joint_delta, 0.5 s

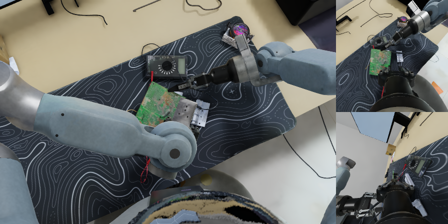R joints 0 48 -83 67 106 -22 -58, 384 -27 84, -11 97 -24, 28 -20 -94, 2. L joints -14 -71 83 -121 -127 3 -74, 279 -50 91, 29 -16 -94, -48 -88 0, 33. Camera 118 13 1028, 21 -3 -98, -13 -99 0

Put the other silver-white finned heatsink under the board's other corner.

R495489495493492502474498 L410662584377592605615501
